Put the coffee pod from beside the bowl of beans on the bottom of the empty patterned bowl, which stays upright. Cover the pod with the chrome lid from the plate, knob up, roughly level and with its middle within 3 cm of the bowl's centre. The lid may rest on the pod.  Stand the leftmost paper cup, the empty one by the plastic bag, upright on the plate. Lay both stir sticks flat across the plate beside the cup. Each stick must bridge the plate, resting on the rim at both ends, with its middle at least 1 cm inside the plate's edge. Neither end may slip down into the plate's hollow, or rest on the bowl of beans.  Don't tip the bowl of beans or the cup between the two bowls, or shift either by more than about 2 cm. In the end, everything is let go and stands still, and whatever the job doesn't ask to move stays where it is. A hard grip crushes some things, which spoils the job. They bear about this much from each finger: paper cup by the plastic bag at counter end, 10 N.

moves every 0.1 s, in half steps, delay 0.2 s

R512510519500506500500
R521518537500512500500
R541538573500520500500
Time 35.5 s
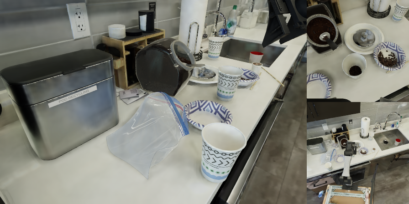C532 R586539391465566567589500546074

R554560602498528499500
R564584628495530497500
R568592640494530498500
R569588645498528499500
R571580646502528501500
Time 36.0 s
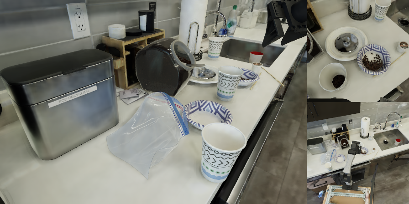C532 R597545407477565572595500530074

R569574645504524500500
R570566648506522502500
R570556651509520501500
R571554649509518501500
R563552632507514500500
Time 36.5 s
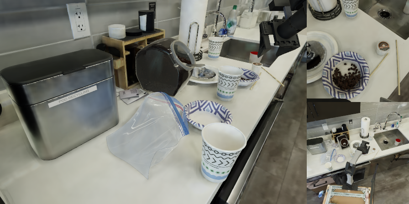C532 R612562435491567573599500511074

R558552615504512500500
R544546587501510498500
R534540569500506500500
R526536552
R524536541497504501500
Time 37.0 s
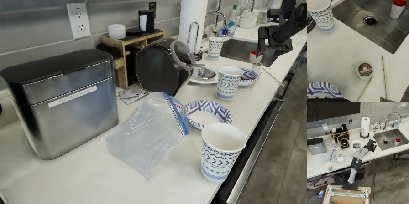C532 R625571459499564577600500501074

R520536529496504500500
R518540521493502500500
R511538509491502499500
R508536503491502499500
R507536497490500501500
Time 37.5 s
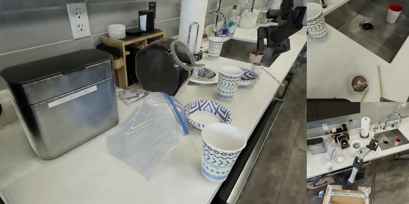C532 R628572467501562579600500499074

R505534496490500501500
R506534494490500501500
R506536494488500500500
R506534494491500499500
R503526495491500499500
R500514496
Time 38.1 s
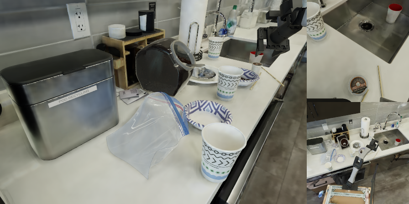C532 R629574467501563578600500498074

R498504496
R498498499
R499494502
R499494502
R499494502
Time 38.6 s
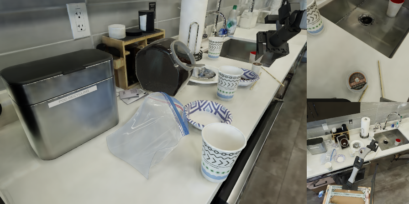C532 R629577466501566575600500498074

R499494502
R499494502
R499494502
R499494502
R499494502
R499502513
R498512525
R497524538
R498544541
R498562537
R497568527493500500500
R497554512492500502500
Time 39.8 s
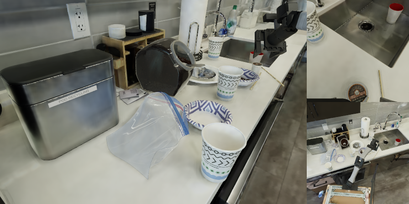C532 R629577473501562578600500498074

R497544508
R496532510
R499530509
R499526509
R499528509
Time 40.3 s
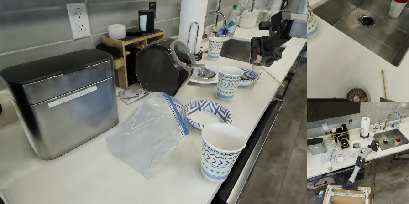C532 R629585476501565576600500498074

R499532509
R498534511
R499540509
R500546507
R500544504
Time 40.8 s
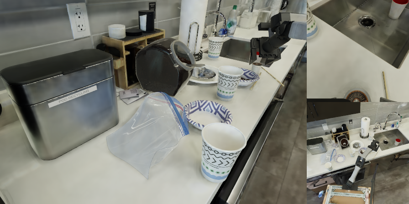C532 R629586477501564577600500498074

R499538502
R498534499
R498532499
R499534497
R499532497
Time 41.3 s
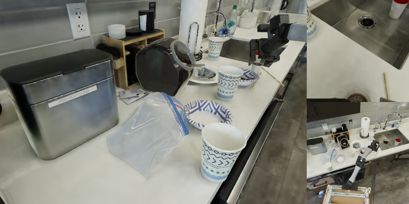C532 R629588478501563577600500498074

R499530497
R498522499
R498512499
hold
R499494502
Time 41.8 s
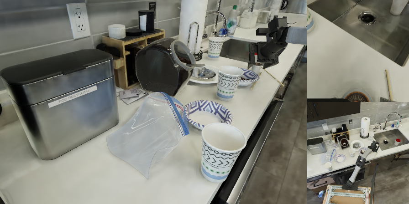C532 R629592478501565576600500498074

R499490502
R499490502
R499490502
R499492502
R499492502
R499492502
R499492502
R499492502
R499492502503500499495
R499492502503500499495
R500492500501500498490
R500494500500498500490
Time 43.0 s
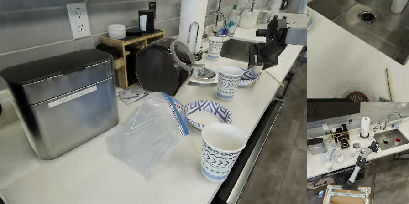C532 R629593478501565576600500498069

R499496497500498500490
R499496497500498500490
R501496498500500500490
R501496498500500500490
R501496498498500499495
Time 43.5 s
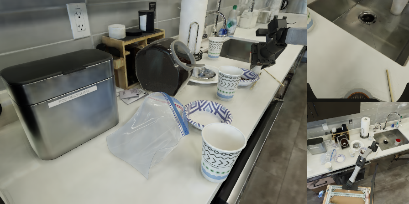C532 R629593478501565576600500498048

R501496498498500499495
R501472498503500499495
R501448498506500499505
R500402493512500500500
R499356487517500499500
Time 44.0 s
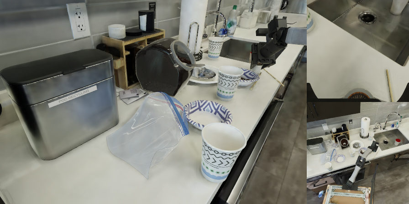C532 R629593478501565576600500498047

R497334456517500499500
R495330426514500500500
R490374392510498499500
R485432374503496499500
R475490364497494501500
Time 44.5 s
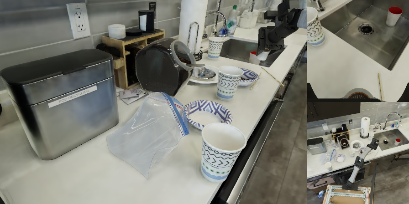C532 R629570471501560580600500498047

R467516365497492501500
R453516361500488500500
R442500359506486499500
R429484365512480500500
R421480370512476500500
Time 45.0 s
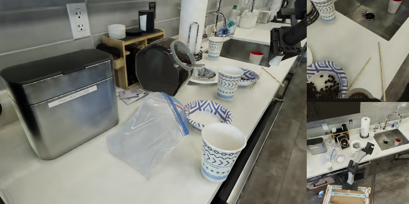C532 R624569438498565576600500502047

R410488377509470501500
R400502378504466500500
R388512382503458499500
R379520384498454499500
R371522393497450498500
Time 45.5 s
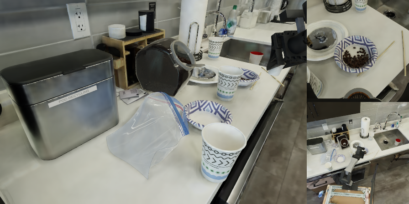C532 R605566409483561577598500522047

R366524397495448497500
R363532406493448496500
R361536412492448495500
R376540431493456493500
R384546451494462494500
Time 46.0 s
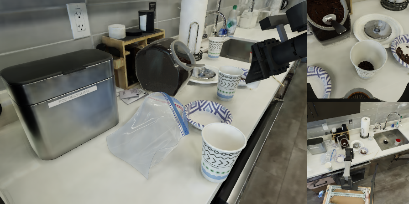C532 R575567387454561565582500557047

R406536474498474496500
R417520485502480501500
R431504497504486505500
R440496502506488506500
R449492506506492506500
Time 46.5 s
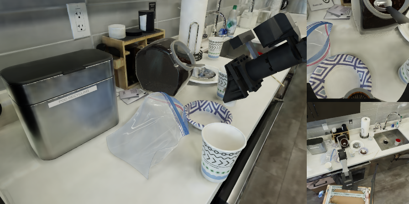C532 R556576376444567549566500575047

R456496506504492505500
R468496506502496504500
R479498508
R483496508
R486496508
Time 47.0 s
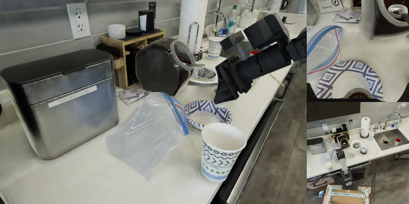C532 R550576375441566547562500578047

R486496508
R486498508
R487498506
R492498505
R496498502
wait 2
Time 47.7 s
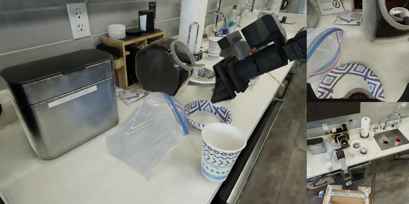C532 R548576376440565547562500579047

hold
hold
R492516497501498498500
R484530495501496498500
R479544492498494499500
R479558489498494499500
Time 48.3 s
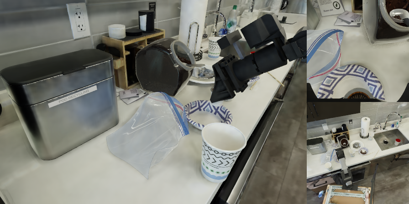C532 R547576376439564547561500579047

R492552490
R494552491
R494544494499498497500
R495540497
R499542494
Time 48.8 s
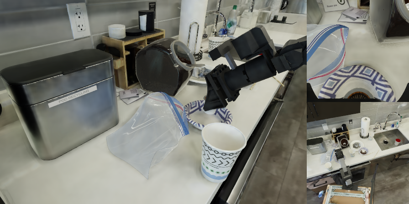C532 R542583375438564545559500581047

R503542495
R505538496
R508538495
R508538495
R509534494
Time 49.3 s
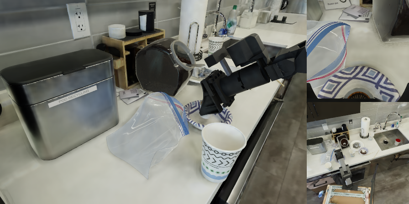C532 R540587375437563545558500582047

R509532494
R510530495
R510528495
R513528494
R514526492
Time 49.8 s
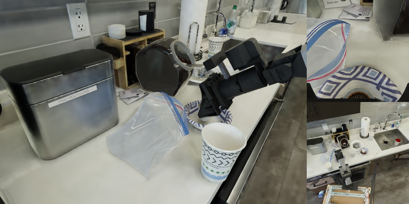C532 R540589376436563545558500582047

R514524492
R514524492
R514524492
R513520494
R509512496
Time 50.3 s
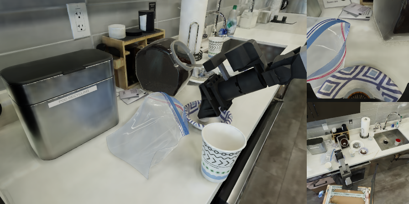C532 R540591376437563545558500582047

R506504499
R503502499
R503502499
R503502499
R503502499
R503502499
R503502499
R503502499
R503502499
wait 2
R503502499500498500514
R503502499500498500511
R501502498500498500507
R497496501
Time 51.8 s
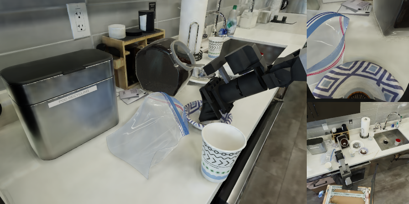C532 R541593375438565544558500581056

R496492502
R496494502
R494494501
R496494500
R496470502
R496448502
R499404502
R496362502
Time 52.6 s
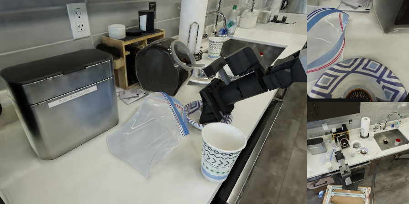C532 R542593375439566544558500581057

R514330509502504504500
R533324511501510503500
R573352527497520498500
R605382540494530494500
R628428564493540493500
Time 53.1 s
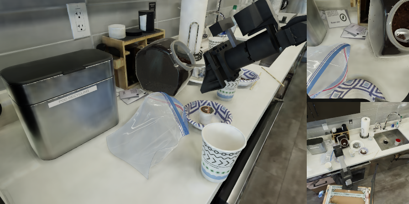C532 R540564378436560548560500580057

R633458577493546493500
R622486598493550496500
R607498615497550501500
R574504637501546503500
R550512652502542504500
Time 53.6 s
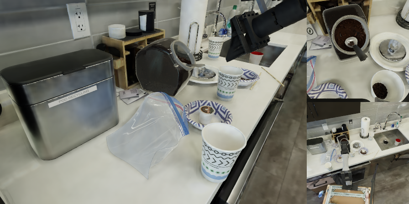C532 R564550396452560563579500561057

R513508667507534507500
R491500672512528507500
R469510665515520510500
R458524656515516510500
R460546624512512507500
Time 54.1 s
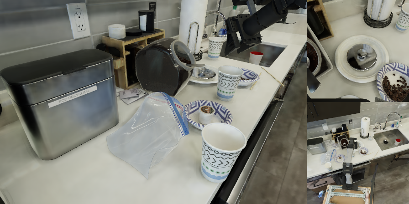C532 R571556426468562572591499541057

R463556600510510506500
R473550573507508507500
R476536561509508508500
R479516553512506507500
R482508548512506507500
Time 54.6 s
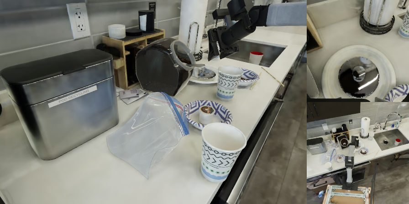C532 R564570445471561574593499537057

R483504541512506507500
R485504535510506506500
R490500527507506507500
R493498522506506506500
R495494518504504505500
